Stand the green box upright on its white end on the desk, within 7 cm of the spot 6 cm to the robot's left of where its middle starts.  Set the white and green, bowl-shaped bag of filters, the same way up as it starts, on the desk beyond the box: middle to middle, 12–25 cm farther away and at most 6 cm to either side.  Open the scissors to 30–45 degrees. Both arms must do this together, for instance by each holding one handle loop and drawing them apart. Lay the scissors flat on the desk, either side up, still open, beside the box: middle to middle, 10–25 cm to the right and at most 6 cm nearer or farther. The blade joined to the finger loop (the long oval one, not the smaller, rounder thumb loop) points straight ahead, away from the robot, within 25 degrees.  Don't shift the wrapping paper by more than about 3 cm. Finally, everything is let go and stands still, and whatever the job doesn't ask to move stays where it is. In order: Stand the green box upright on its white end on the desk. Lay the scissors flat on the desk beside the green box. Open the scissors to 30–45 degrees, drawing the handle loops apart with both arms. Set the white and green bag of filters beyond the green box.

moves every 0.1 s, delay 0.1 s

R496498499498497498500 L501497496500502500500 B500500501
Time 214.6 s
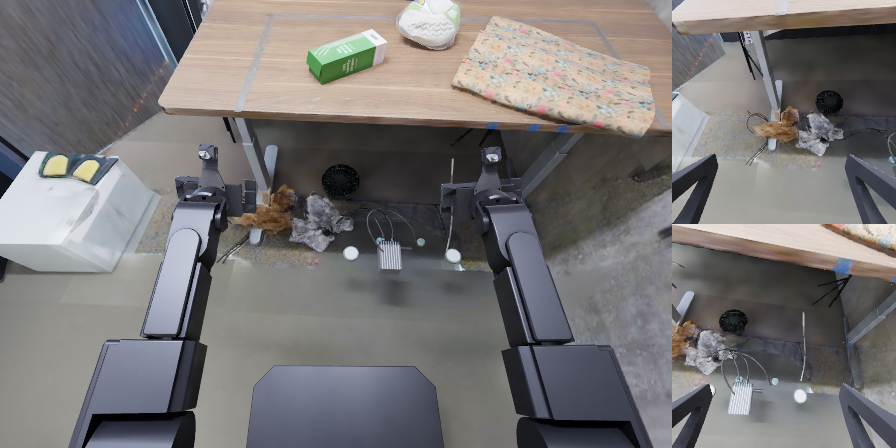C560 R571629348507555583599486500099e579605231 L440629349491554584599512503099e434605231

R493496499497494496500 L504495492499504499500
R484488499494488492500 L504487487500507499500
R478483497491483488500 L502485481500509500500
R473475500492479487500 L501484473499511501500
R472471502491477486500 L504480471499513500500
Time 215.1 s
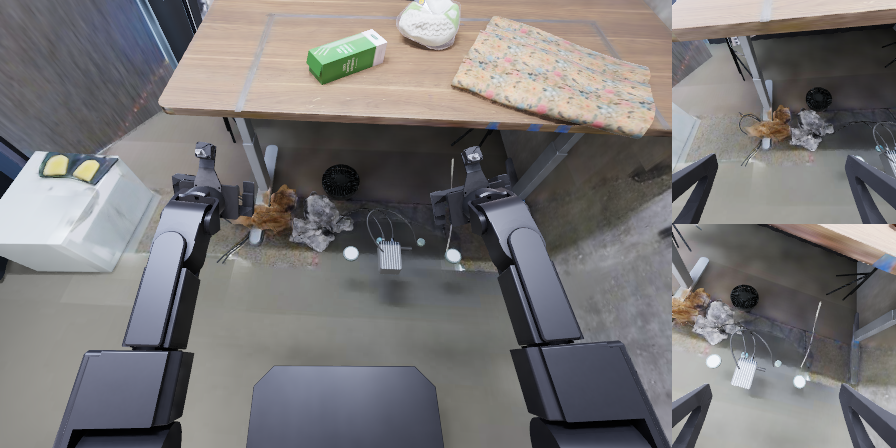C560 R564629344499567574595478522099e584603233 L443624344501556583599510492099e429604228

R471472502491477486500 L504476470499514500500
R470474501491477487500 L503474469499514500500
R469476499490477487500 L502473468499514500500
R471477499490478486500 L503474468499515501500
R471476500490478486500 L503474468499515501500
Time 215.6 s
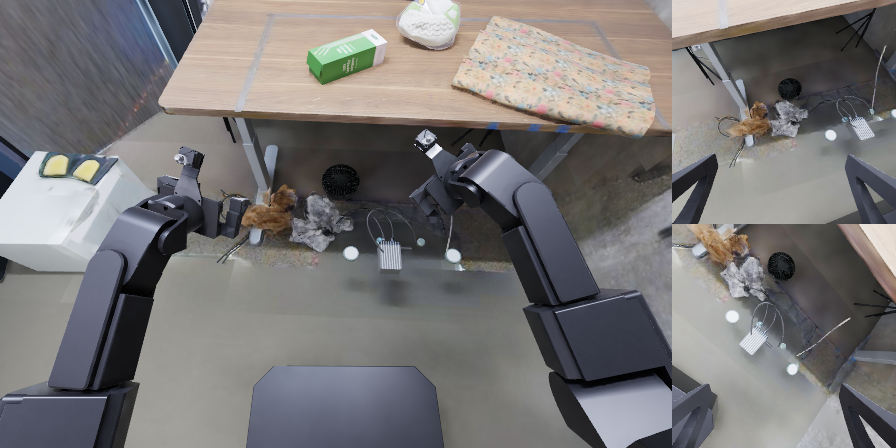C560 R548620341490584553570468563099e591597249 L446614330523559577594507466099e416598218

R470478500489477487500 L504475468499515500500
R470480500489478487500 L504475468499515500500
R471484499488479486500 L504476468498515500500
R466484498488478487500e532413582 L504476468499514501500
R485485500490475478500 L505476468499514501500
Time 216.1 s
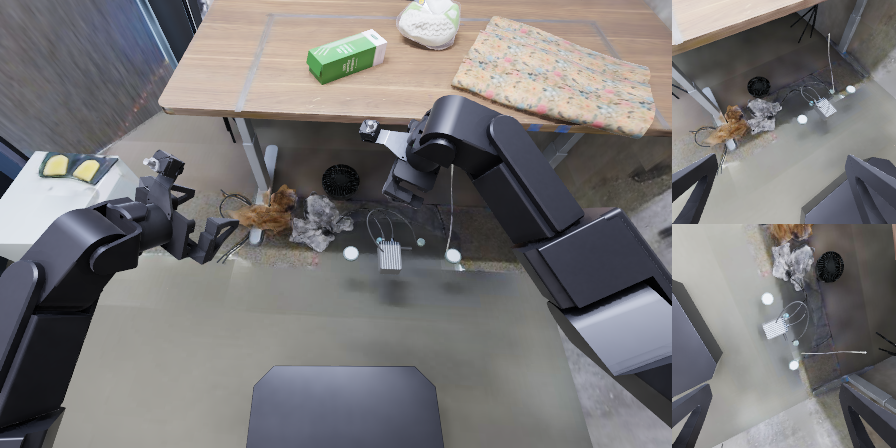C560 R529610337488595529533476591099e591582274 L449602315544562565581504442099e402589212

R488486501489477479500 L507477468498515500500
R478487499489478482500e470417560 L504478471499514501500
R476488499489479484500e459429548 L503482475499512501500
R479488502491480484500 L504485477498510500500
R486491504495488489500 L503489483499507500500
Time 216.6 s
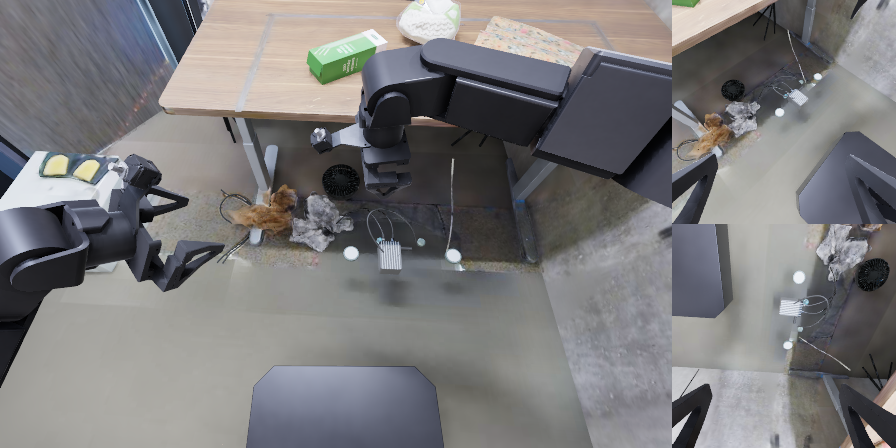C560 R517602334509599507487495599099e587542305 L452592301557564551566501425099e391579209

R493496504497494493500e475470513 L502492487500506500500
R501499502498498496500e489481506 L502496491499504499500
R505499507501500496500 L500499495
R500498503 L501499496
R499498502 L501499496
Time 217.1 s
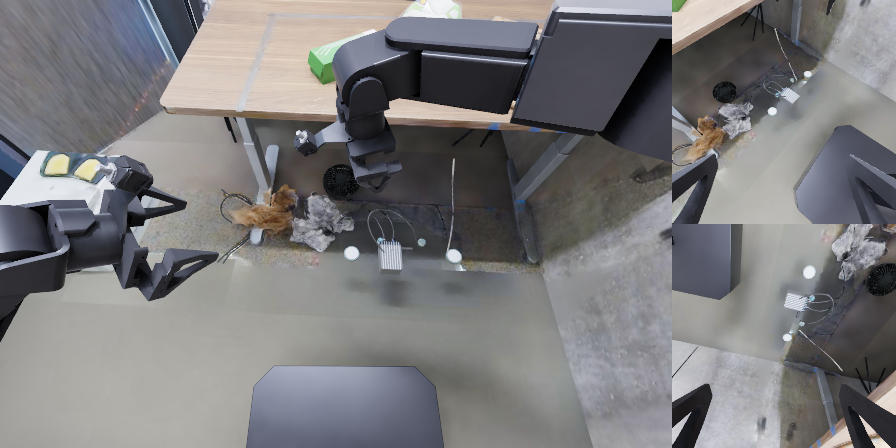C560 R514601335516599503478501598099e577532310 L453590298560565547561501421099e388575209

R499498501 L501499496
R499498501 L500500497
R499498501 L501500498
R500498502
hold
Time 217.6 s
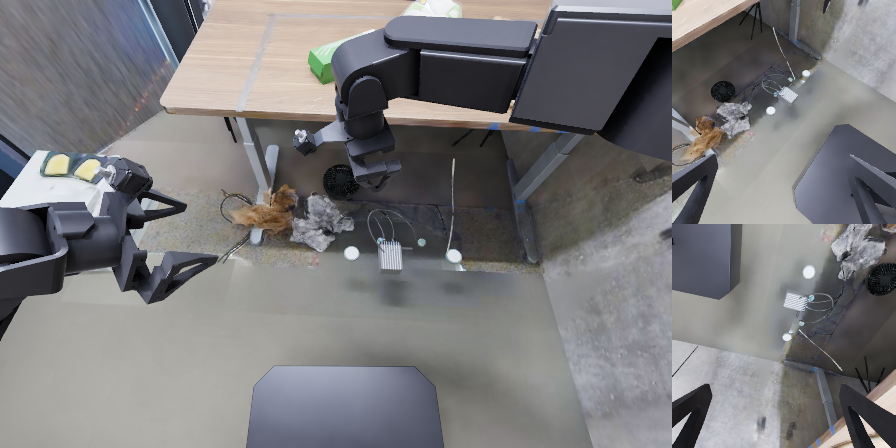C560 R514600335517599503478501598099e577531311 L453590297561565546561500420099e387575209

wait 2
B504498502
B509496504
B513494505
B517492505
B518491506
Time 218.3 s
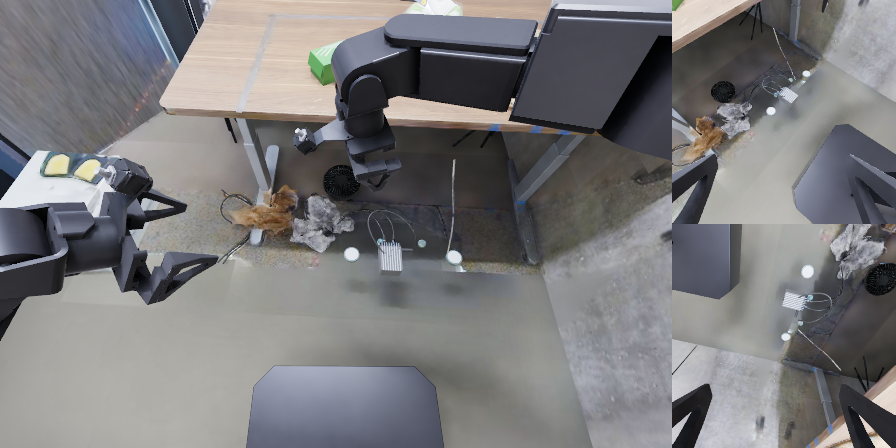C560 R510605337517599503480501598099e573536311 L449595300561565545559500420099e382579212

B518491506
B518491507
B518491506
B518491506
B519491507
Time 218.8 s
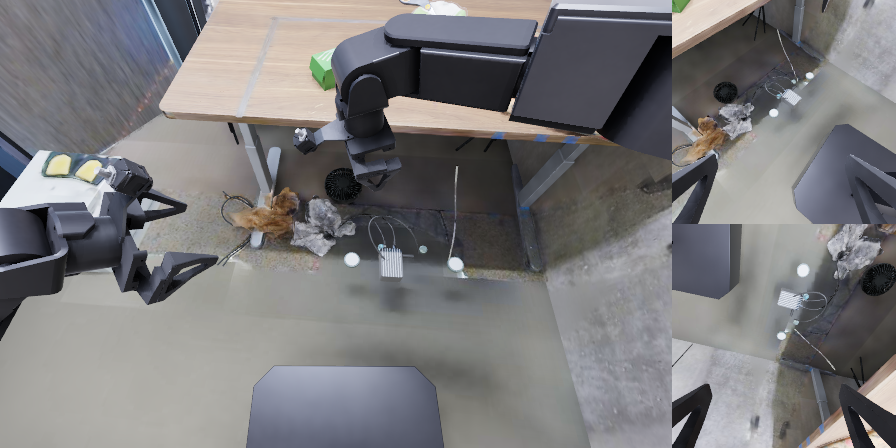C560 R517601339517599503479501598099e579532314 L455591301561565546560500420099e389575212

B519491506
B519491507
B518490507
B518490506
B518490506
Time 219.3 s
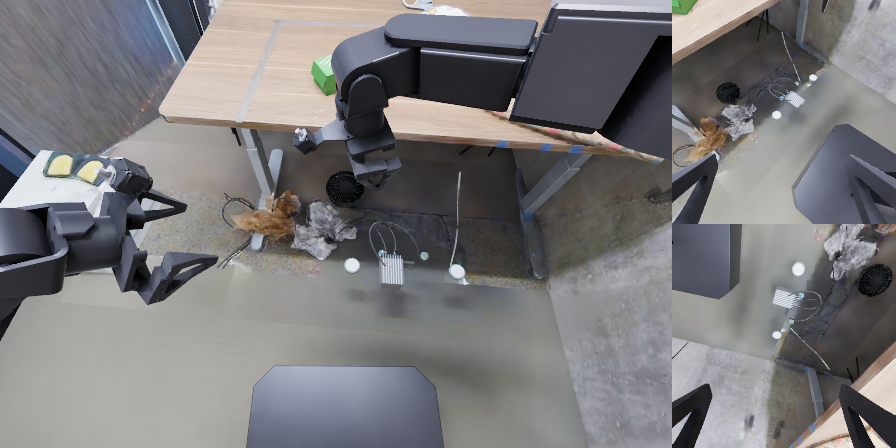C561 R519604338517599503480501598099e581535312 L457594301561565545559500419099e389578214

B518491506
B519491506
B519491506
B519491506
B518491506
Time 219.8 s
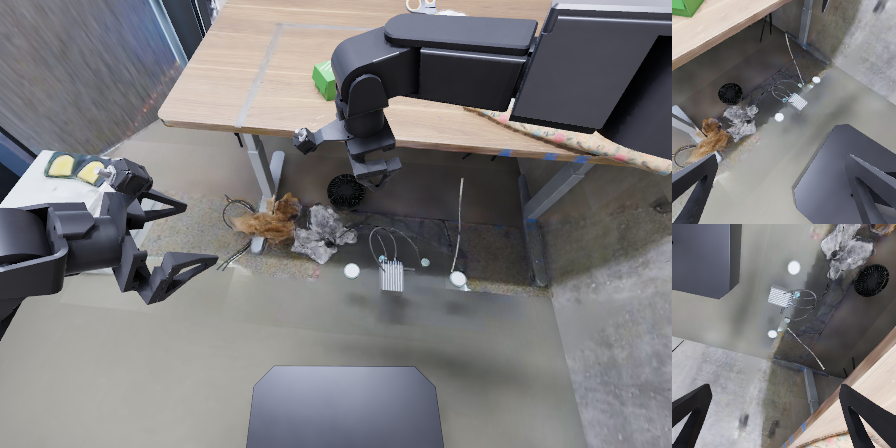C561 R515603337517599503477501597099e578534313 L454593298560565547561500421099e389577209

B518491506
B518491507
B518491507
B519491507
B519491506
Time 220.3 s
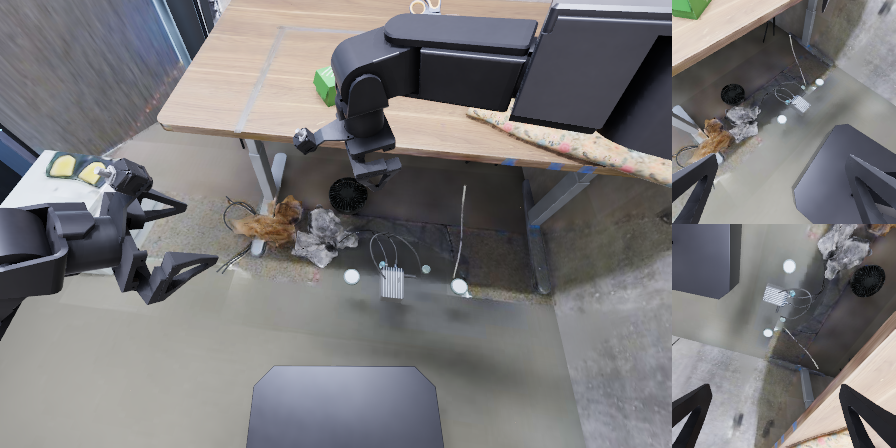C561 R513603336517599503478501598099e576534311 L452592298561565546561500420099e386577209

B519491506
B518491506
B518491506
B518490506
B518490506
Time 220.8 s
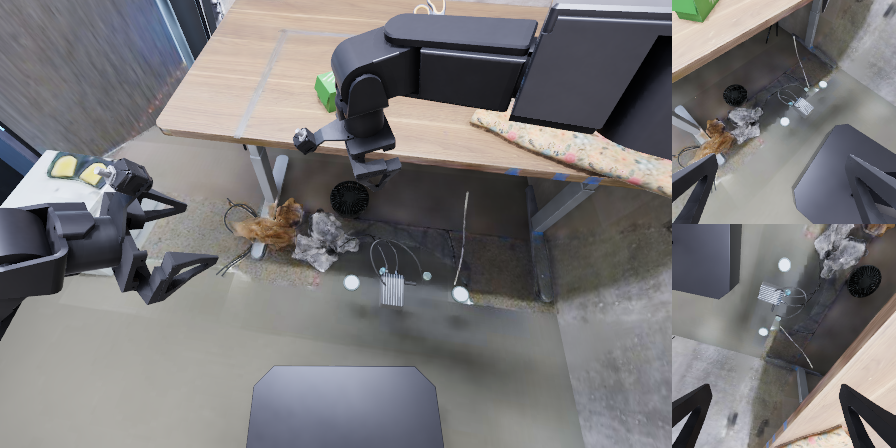C560 R515601338517599503477501597099e578532314 L454591299560565547561500421099e390575210

B518490506
B519491507
B519491507
B519491506
B518491506
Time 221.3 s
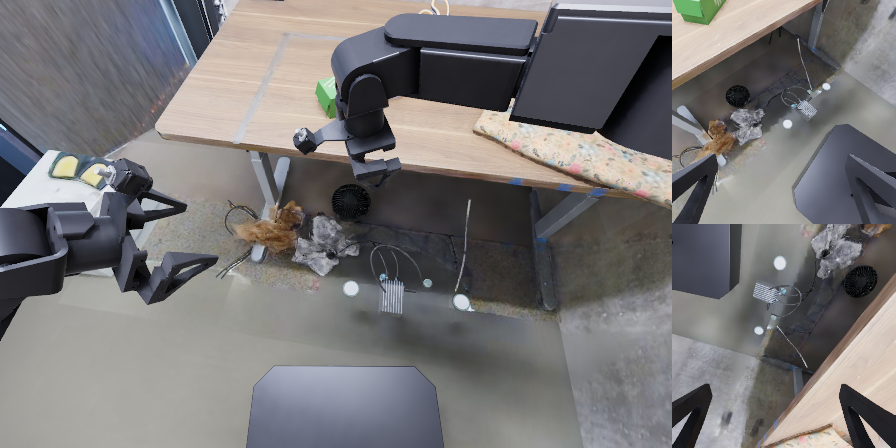C560 R512602341517599503478501597099e575533317 L451592303560565546561500421099e385577214

B518491506
B518491506
B518491507
B518491506
B518491506
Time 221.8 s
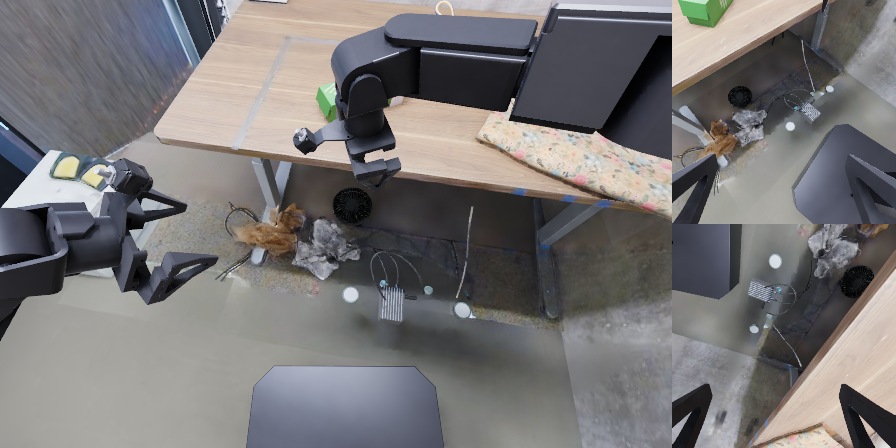C560 R513604338517599503480501598099e575535312 L451594301561565545559500420099e384579213

B518491506
B518491506
B519490507
B519490507
B519490507
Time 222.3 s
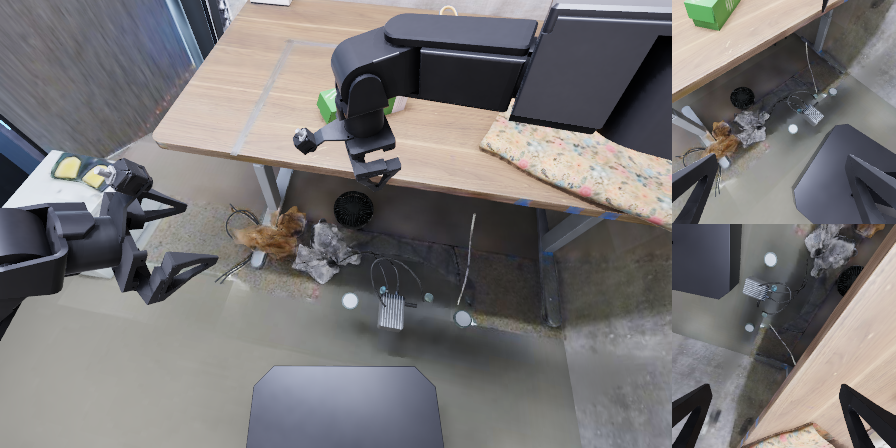C561 R517603338517599503480501598099e579534312 L455593301561565545559500420099e388577213

B519491506
B518491506
B518491506
B518491506
B518491506
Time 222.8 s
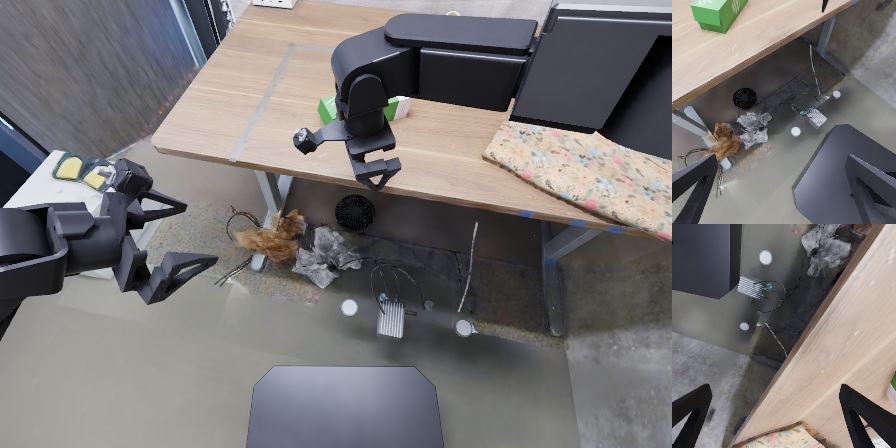C560 R514603338517599503478501598099e577535313 L453593299561565546561500421099e388578211

B518491506
B518491507
B518491507
B518490506
B518490506
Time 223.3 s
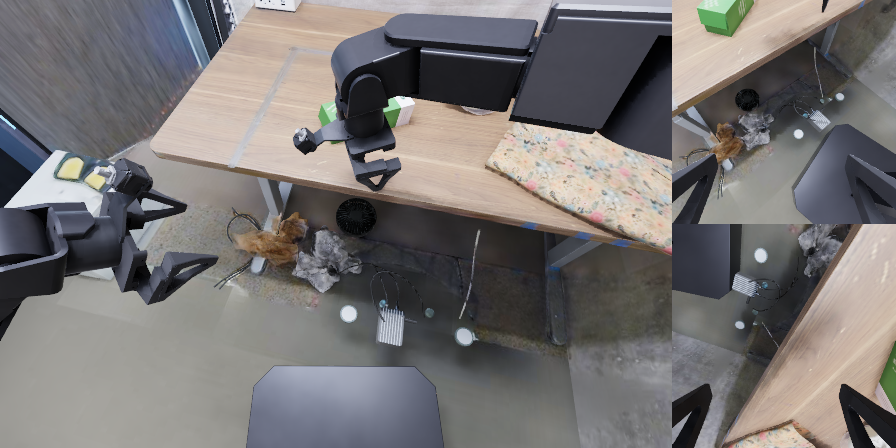C560 R517602335517599503480501598099e580533309 L455592297561565545559500419099e388576210

B519490506
B519491506
B519491506
B518491506
B518491506
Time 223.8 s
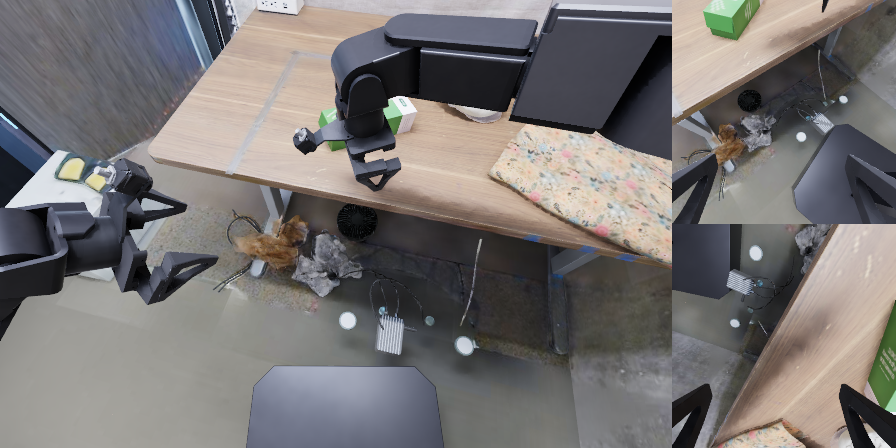C560 R517600335517599503479501598099e580532310 L456590297561565546560500420099e390575209

B518491506
B518491506
B518491507
B518490507
B518490507
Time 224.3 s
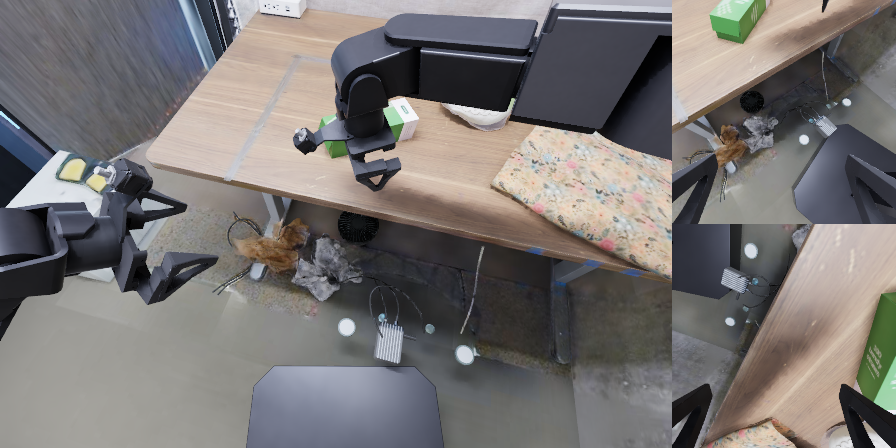C560 R513607336517599503480501598099e575538311 L451597299561565545559500419099e384582212

B518490506
B518491506
B518491506
B518491506
B518491506
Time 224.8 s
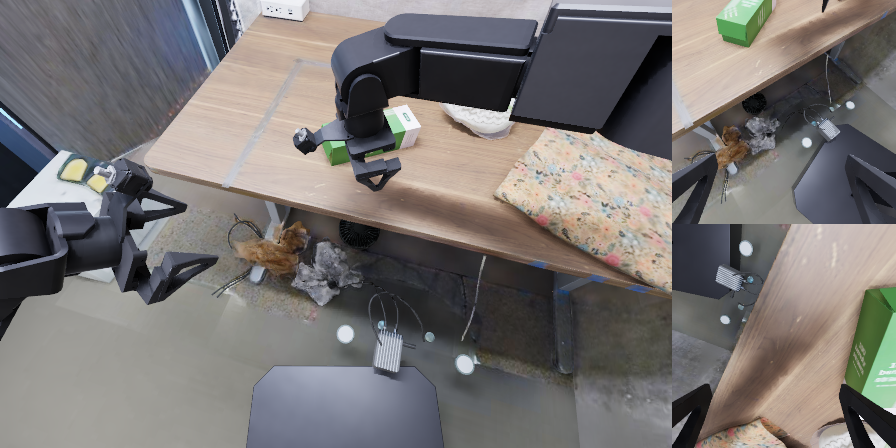C560 R516601338517599503479501598099e578532313 L454591300561565546560500420099e388575212

B519491506
B519491506
B519490507
B518490507
B518490507
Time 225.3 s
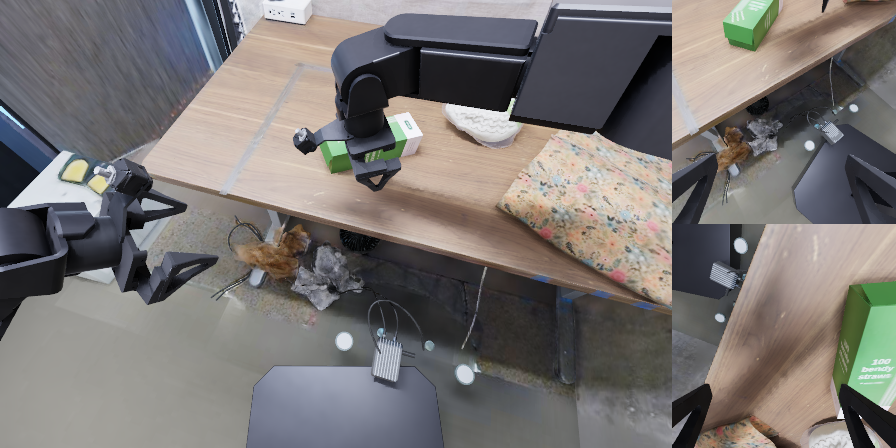C560 R513602337517599503479501598099e576533312 L452592299561565546560500420099e386577211

B518491506
B518491506
B518491506
B518491506
B518490506
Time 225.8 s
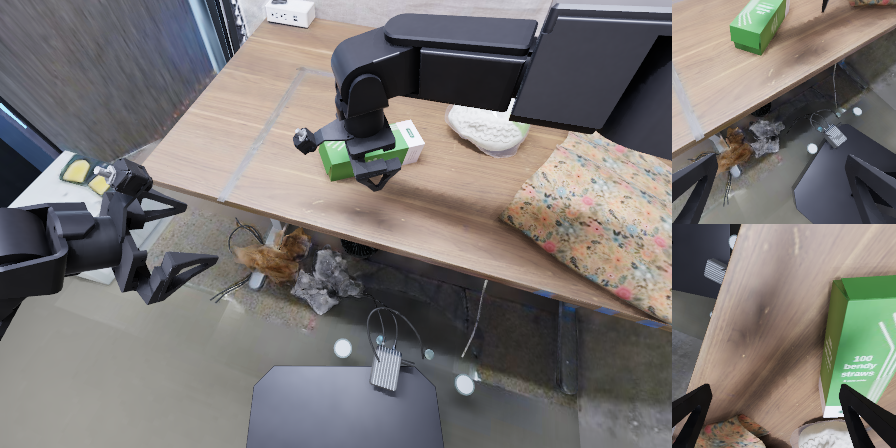C560 R514600338517599503478501598099e576532313 L452590300561565546560500420099e387575211

B518490506
B518490506
B518491506
B518491506
B518491506
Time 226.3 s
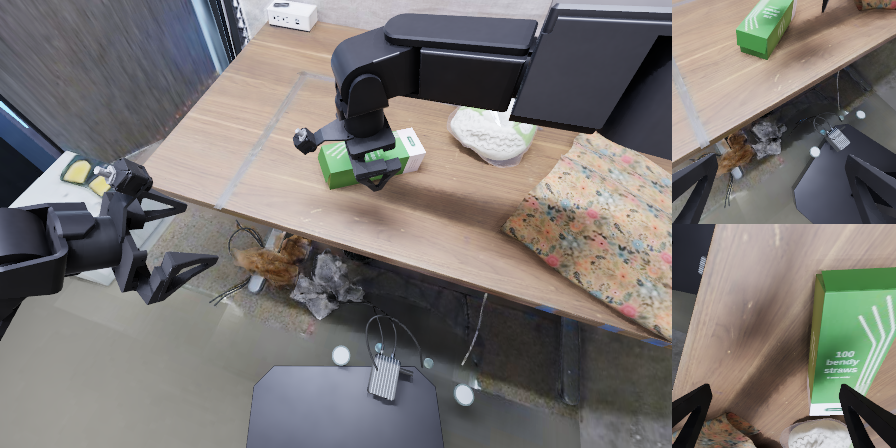C560 R514601337517599503478501598099e577532313 L453591299561565546561500421099e388576211

B519491507
B519491507
B519491507
B518490506
B518490506
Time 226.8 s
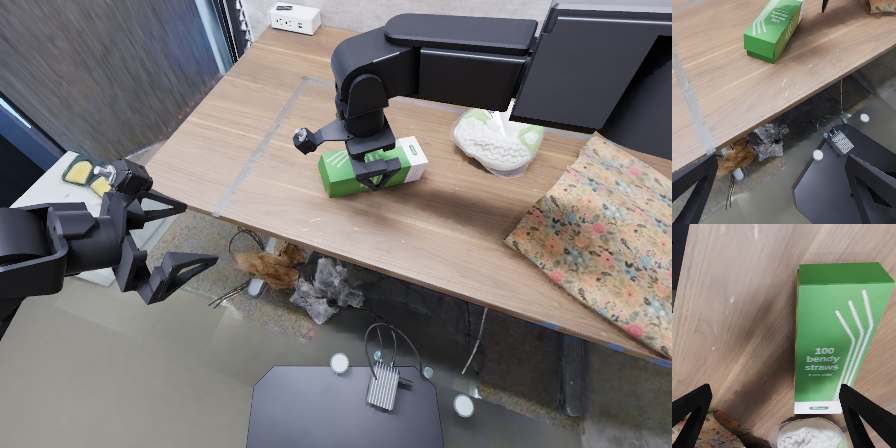C560 R515602336517599503479501598099e578533311 L454592298561565546560500420099e388577210

B518490506
B518491506
B518491506
B518491506
B518491506
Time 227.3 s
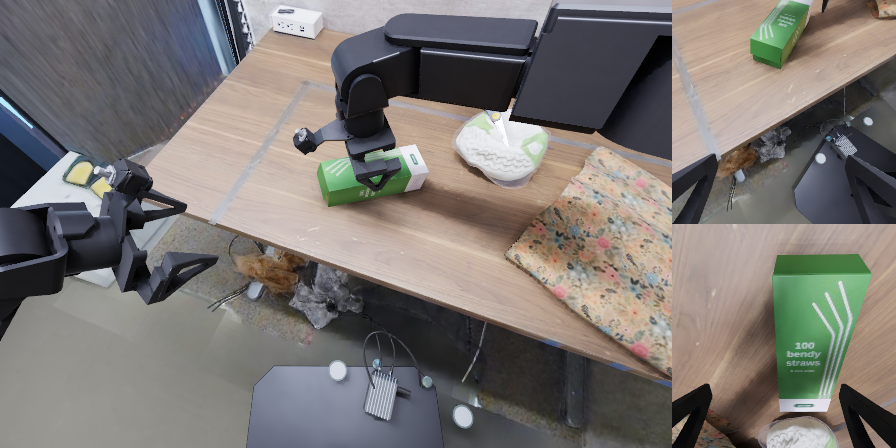C560 R515601337517599503479501598099e577532312 L453590299561565546560500420099e387575211

B518490507
B518490507
B518490507
B518491506
B518491506
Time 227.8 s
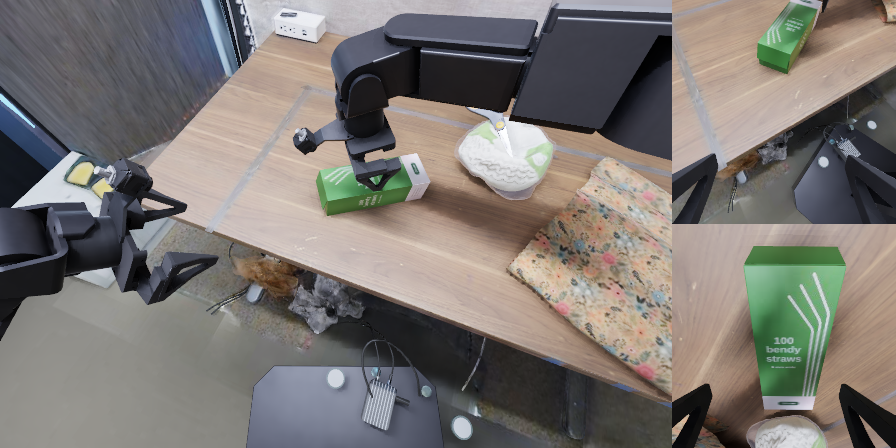C560 R515600336517599503479501598099e578532311 L453590299561565546560500420099e387575211

B514493504
B509495503
B505497502
hold
hold
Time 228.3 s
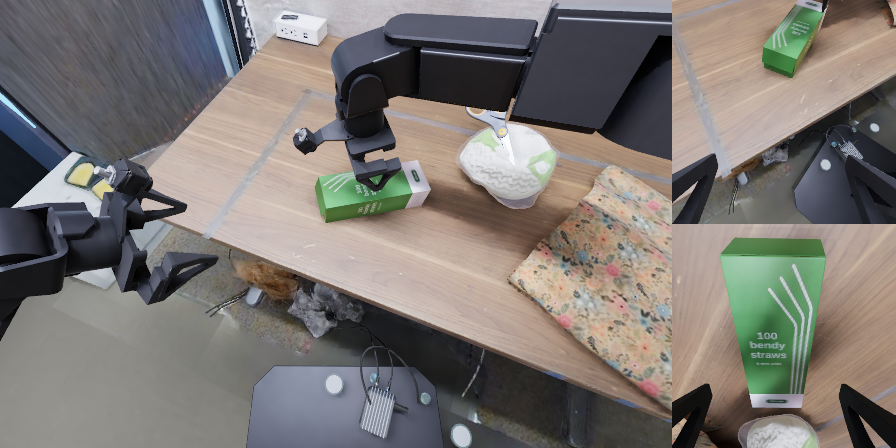C560 R515599341517599503478501598099e577530316 L454589303561565546561500420099e388573214

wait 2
R501515499
R502530498
R503531496
R502532493e490499502
R499528497e486493504
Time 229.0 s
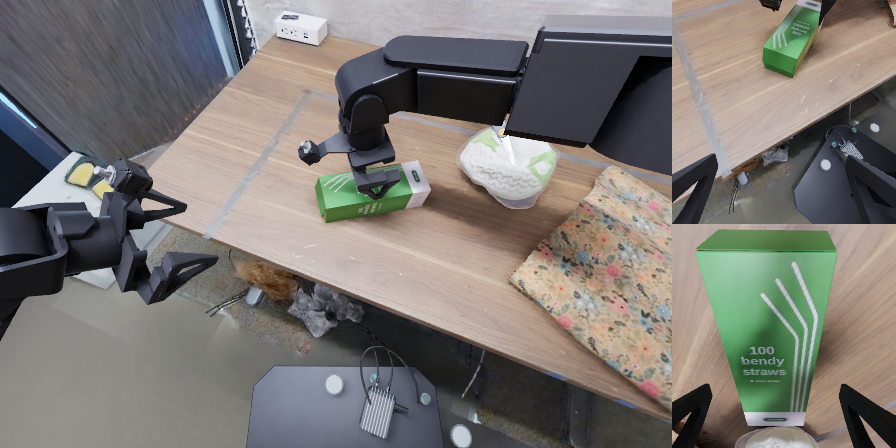C560 R515607340515599503479501598099e577534316 L454589303561565546561500420099e388573214

R503525502502499497500
R501526503
R501519499
R500513494e493502501
R499505497499499500460e495497501
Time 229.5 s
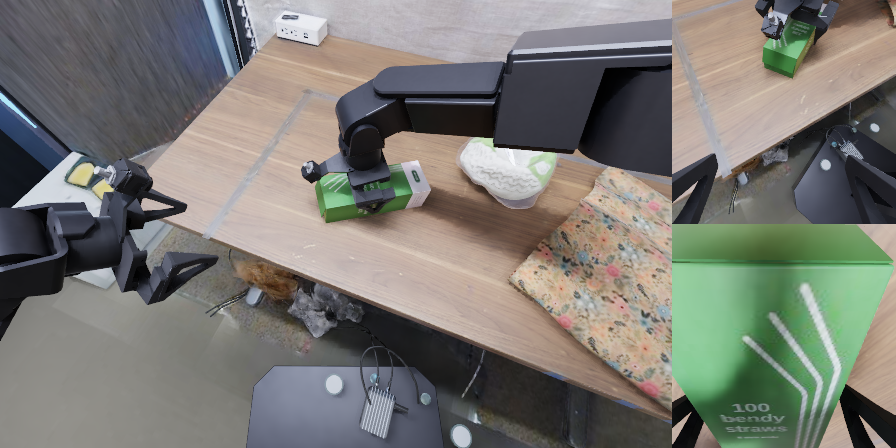C560 R516617341516599504479499598099e573534317 L454589303561565546561500420099e388573214

R499501499499499499460
R498498501500500500460
R497499500500500500460
R498499500500500500460
R498499500500500500460
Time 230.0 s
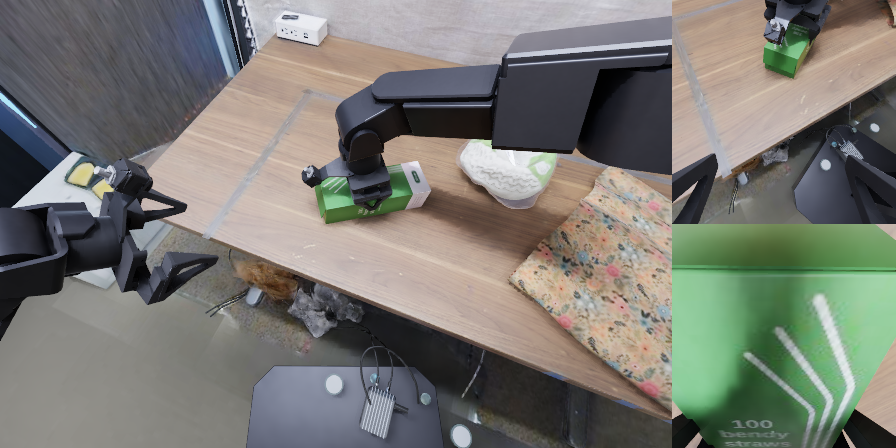C560 R516618340516599503478501598069e572533317 L454589303561565546561500420099e388573214

R499486500
R500472500
R500463502
R501463501e507465503
R503479500e504475502
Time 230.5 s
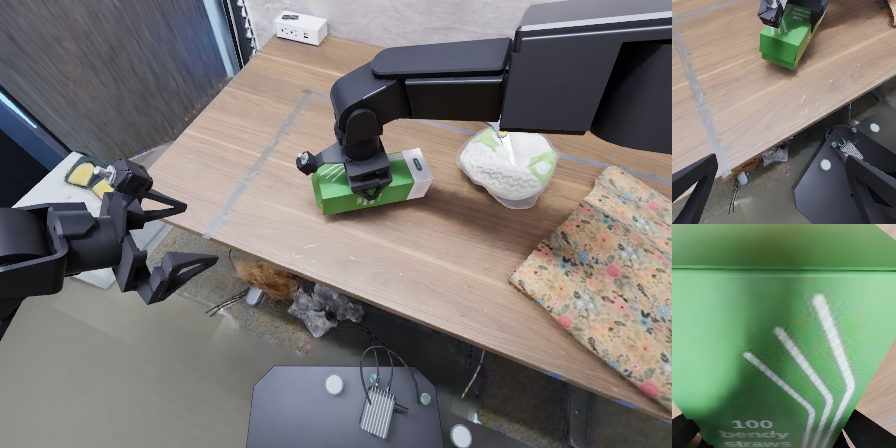C560 R514608340516599502479501598069e572528318 L454589303561565546561500420099e388573214

R506492501502498499490
R504504497
R505506495
R505505497
R505505497
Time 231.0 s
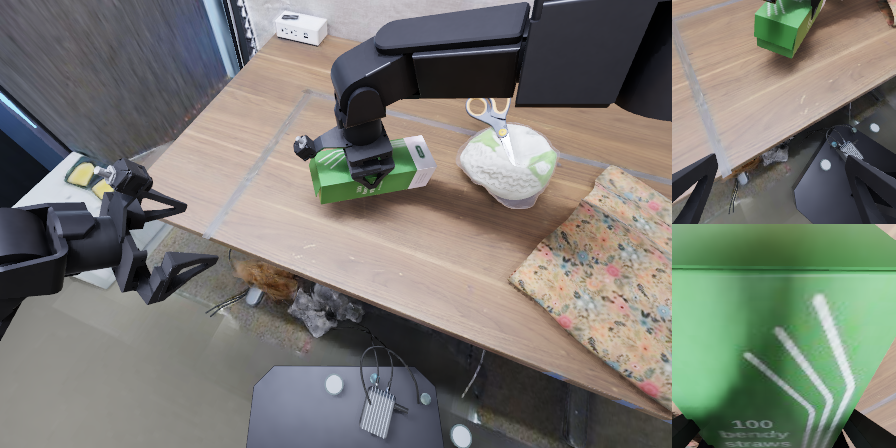C560 R514603341516599504478499598069e573521318 L454589303561565546561500420099e388573214

R503504498
R501502499
hold
hold
R499499500501502503490
R497497500502503506490
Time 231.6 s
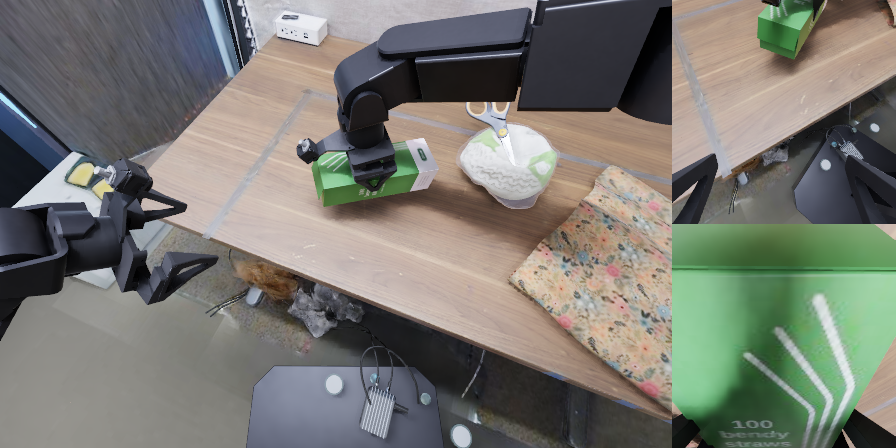C560 R515604341516599504479499598069e575522318 L454589303561565546561500420099e388573214

R495492499503507514490
R491487500506510521490e533500491
R491485498507512524490e541505487
R491484496507512525490
R486486494506511527490
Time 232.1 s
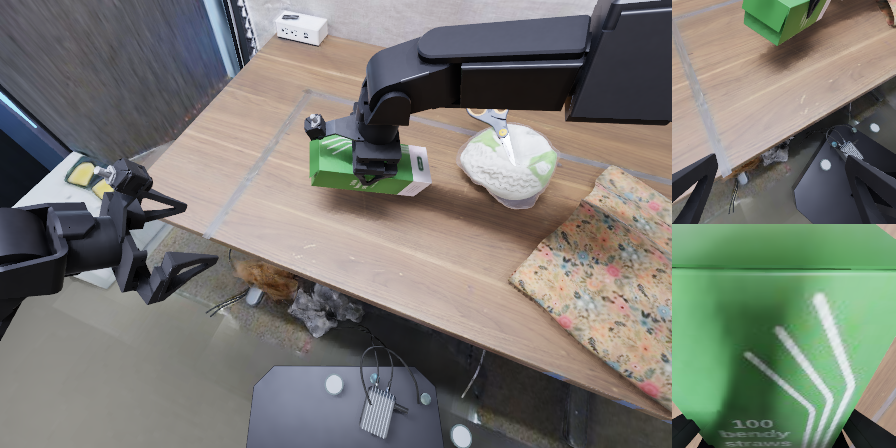C560 R512600343486598515500485599069e588525314 L454589303561565546561500420099e388573214

R487488493506511527490
R488490495507512527490
R489492495507512526490
R490495495506512526490
R489495495507512526490e516543474
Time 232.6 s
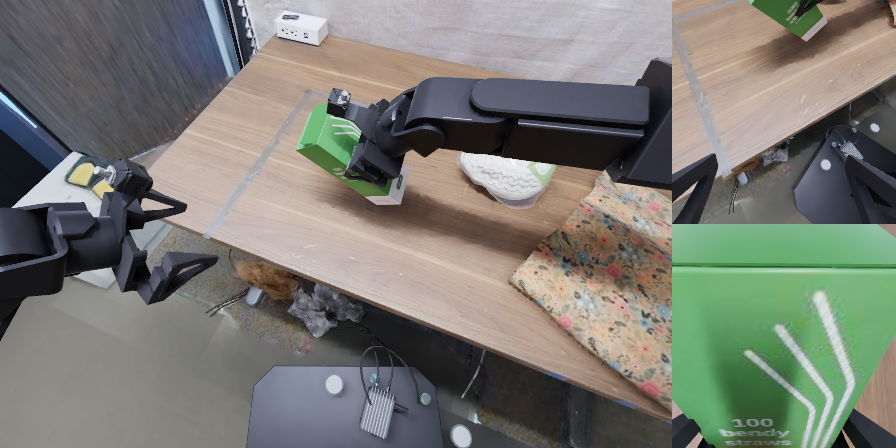C560 R507595343448578536533479592068e603538304 L454589303561565546561500420099e388573214

R490496496507512526490e511546473
R489498496506513527490
R491498498506513526490
R490497498506512526490
R490501499506511523490
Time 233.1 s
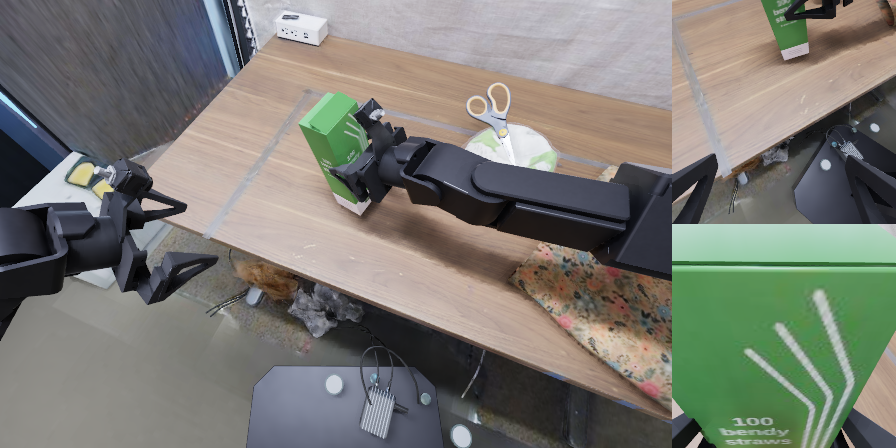C560 R503594343431541560562489578068e607559291 L454589303561565546561500420099e388573214

R487503498505510521490
R490510501502506511490
R496517503499502502490
R500513506e496508496
R499509504e496507496
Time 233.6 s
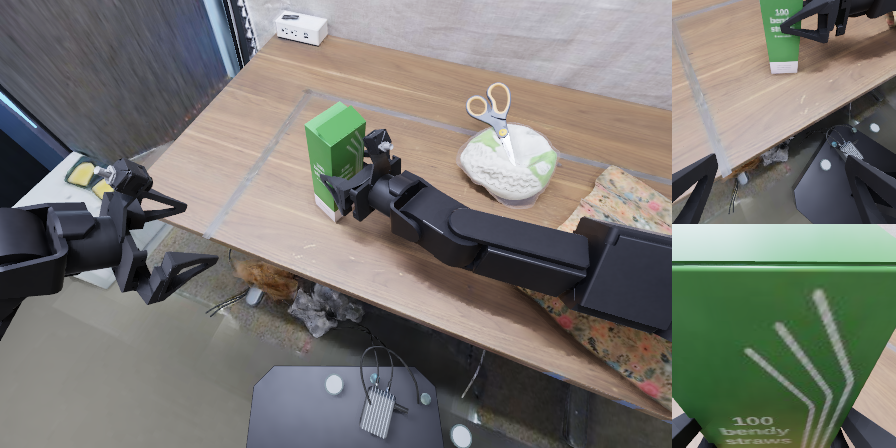C560 R500598341431522569571500571068e604572283 L454589303561565546561500420099e388573214

R498505503
R497506502
R497506502
R498505502
R498505502
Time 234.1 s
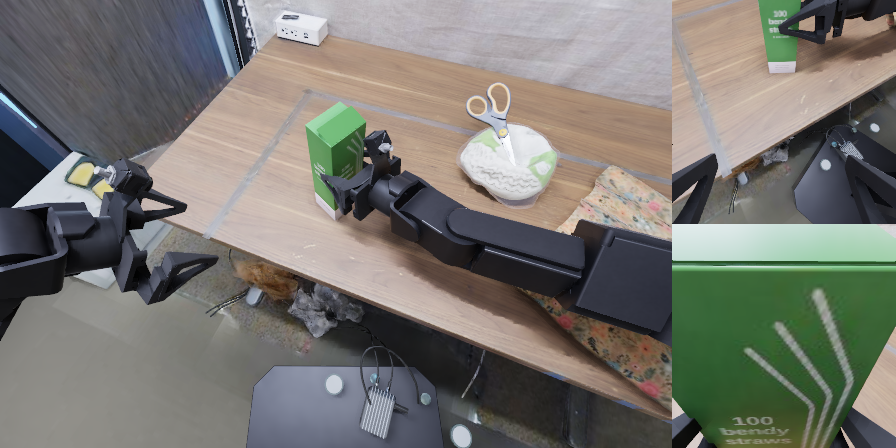C560 R500598342431520569571500570068e603573283 L454589303561565546561500420099e388573214

R498505501
R498505502
R499504501
R500504500
R501504500
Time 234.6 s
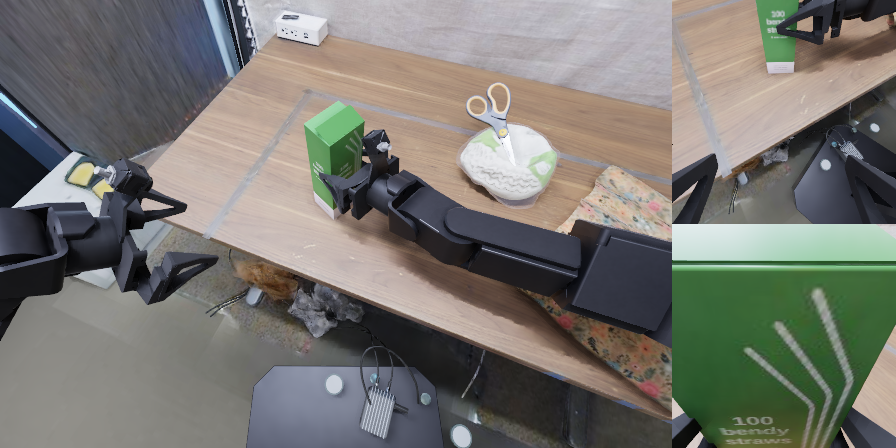C560 R500598343431520570571500570068e603573283 L454589303561565546561500420099e388573214

R501503500
R501503501
R501503500
R501503500500500500533
R501503500500500500533
R501502500500500500529
R498494499501499501509
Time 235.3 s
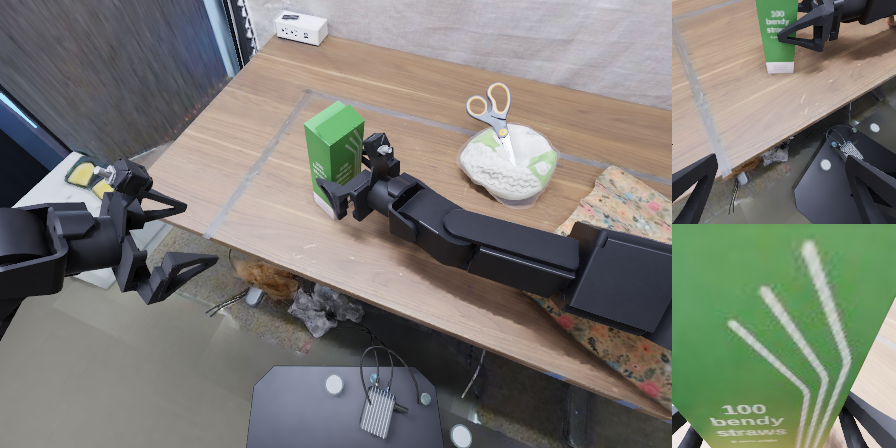C560 R501601343432521570572501570095e603574282 L454589303561565546561500420099e388573214

R497492499
R498494500
R498496499
R503496495
R507495491
R518494482
R528494475
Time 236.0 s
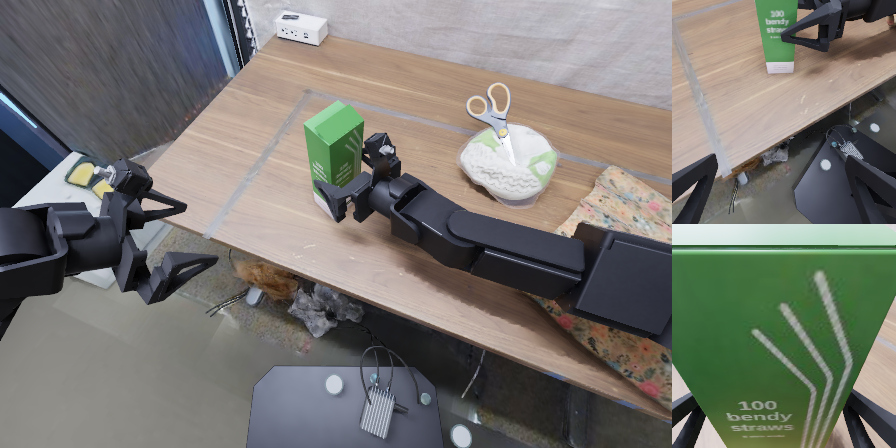C560 R501598341431520569571501570099e605573281 L454589303561565546561500420099e388573214

R536491476499503497500
R538486483498505495500
R543475507496510490500
R549471528494516485500
R550460543497518485500e512474510
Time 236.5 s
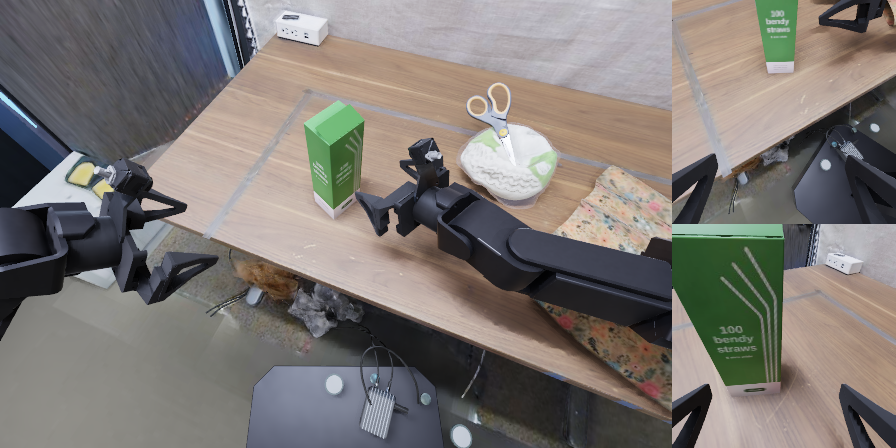C560 R521597335444537574579496561099e618566275 L454589303561565546561500420099e388573214

R549459544498517485500e509474513
R550473541496518485500
R551480543496518483500
R552493547495520481500
R554503549494521480500
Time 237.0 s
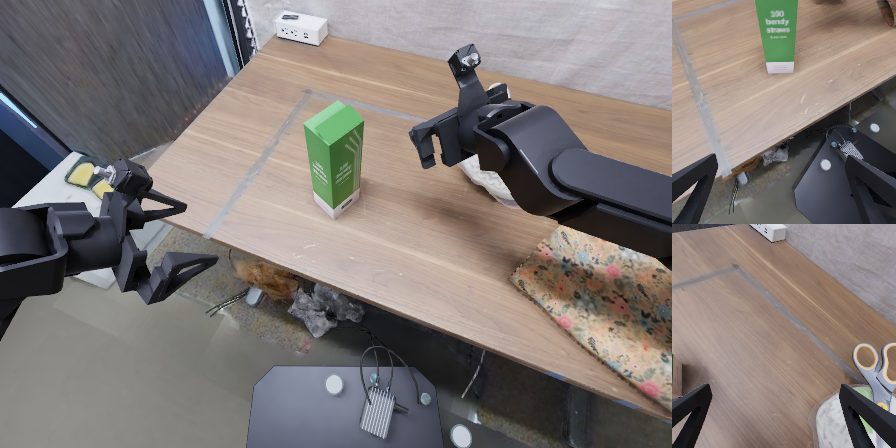C560 R545584355483557581590476536099e620553283 L454589303561565546561500420099e388573214

R551516550492521480500
R549521551493522480500e474495527
R547524548493521481500e471500526
R544526543493520483500
R535516533496515487500
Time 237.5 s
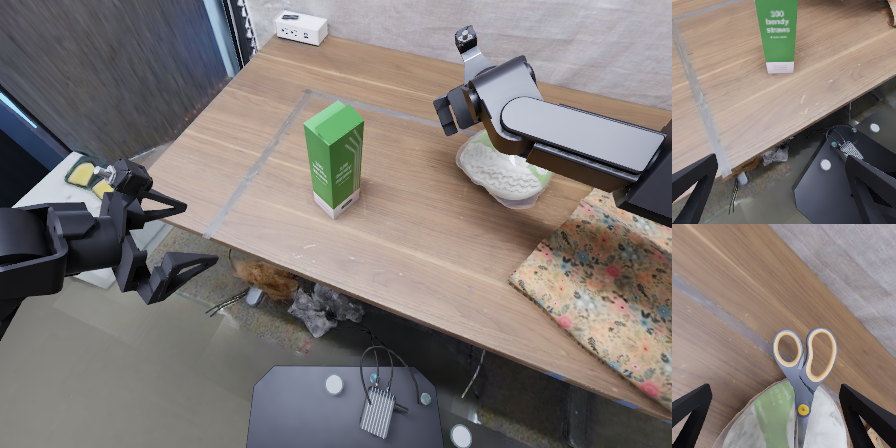C560 R568592377530565570585449511099e611548295 L454589303561565546561500420099e388573214

R524509522497510492500
R514504510499505496500
R506500506500502498500
R502498503
R501497503
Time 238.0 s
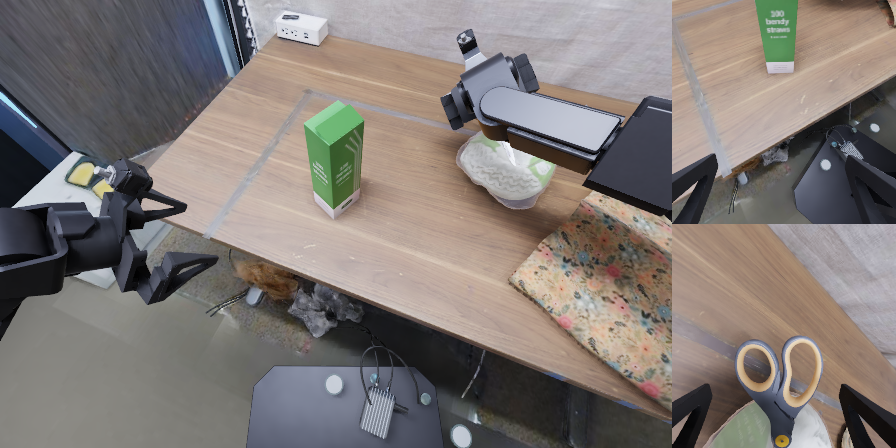C560 R576597383544565563581441504099e605547300 L454589303561565546561500420099e388573214

R501497503
R501497503
R500498502
hold
hold
hold
